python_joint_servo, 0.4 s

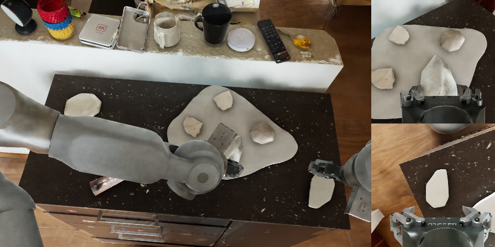R joints -124 0 87 137 -17 20 -85, 311 -352 76, 24 -11 -96, 43 90 0, 101. L joints 144 68 -98 -120 -143 16 -55, 388 -93 52, 39 -32 -87, -64 -77 -1, 76. Camera 81 24 862, 45 -1 -89, -3 -100 0
right.servo_j([-2.161, 0.008, 1.520, 2.387, -0.301, 0.347, -1.481])
right.gripper.move(0.101)
left.servo_j([2.518, 1.181, -1.706, -2.090, -2.493, 0.273, -0.957])
left.gripper.move(0.076)

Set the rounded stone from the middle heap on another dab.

left.servo_j([2.523, 1.183, -1.702, -2.086, -2.488, 0.272, -0.955])
left.gripper.move(0.035)
